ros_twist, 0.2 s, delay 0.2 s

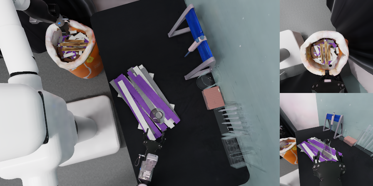R 409 -119 177, 47 84 -25, 87 -49 0, 69. L 51 607 -41, 0 0 -100, 27 96 0, 0. Camera 347 -67 1154, 4 16 -99, 97 -24 0

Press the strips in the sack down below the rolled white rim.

right_twist: {linear: {x: 0.000, y: 0.000, z: 0.002}, angular: {x: 0.00, y: 0.00, z: 0.00}}
right_gripper: {position: 0.069}
left_twist: {linear: {x: 0.001, y: -0.002, z: 0.000}, angular: {x: -0.04, y: 0.02, z: 0.00}}
left_gripper: {position: 0.040}
